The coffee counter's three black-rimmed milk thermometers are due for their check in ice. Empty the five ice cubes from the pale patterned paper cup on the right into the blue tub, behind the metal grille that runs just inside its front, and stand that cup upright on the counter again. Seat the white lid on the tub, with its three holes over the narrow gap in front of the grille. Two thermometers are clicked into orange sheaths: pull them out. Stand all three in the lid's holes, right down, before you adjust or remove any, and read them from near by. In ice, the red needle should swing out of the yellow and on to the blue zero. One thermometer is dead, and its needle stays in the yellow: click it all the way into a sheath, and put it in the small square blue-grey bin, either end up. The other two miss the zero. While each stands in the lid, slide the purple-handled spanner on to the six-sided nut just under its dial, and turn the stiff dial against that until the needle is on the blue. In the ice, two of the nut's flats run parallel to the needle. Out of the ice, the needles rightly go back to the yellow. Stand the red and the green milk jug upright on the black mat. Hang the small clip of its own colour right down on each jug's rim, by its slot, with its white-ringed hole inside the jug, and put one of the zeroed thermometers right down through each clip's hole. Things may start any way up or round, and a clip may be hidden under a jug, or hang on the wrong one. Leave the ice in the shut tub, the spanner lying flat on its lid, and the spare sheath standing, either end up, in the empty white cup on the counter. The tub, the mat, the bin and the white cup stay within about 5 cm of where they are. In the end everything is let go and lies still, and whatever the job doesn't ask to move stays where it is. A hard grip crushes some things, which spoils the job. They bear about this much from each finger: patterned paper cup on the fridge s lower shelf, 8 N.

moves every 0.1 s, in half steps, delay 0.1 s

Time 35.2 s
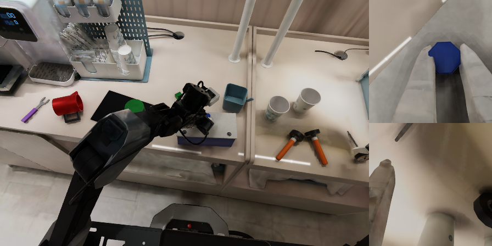C563 R654670315505596527418519446069 L522664338548577543567500426020

R520502466491536511500
R520502464491536511500
R520502466491536511500
R518502466491534509500
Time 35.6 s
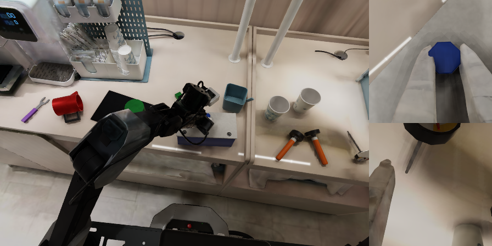C563 R657670308503598520405509469069 L522664338548577543567500426020

R515504472491530507500
R510502477493524507500
R507502487496512504500
R507502489496510502500
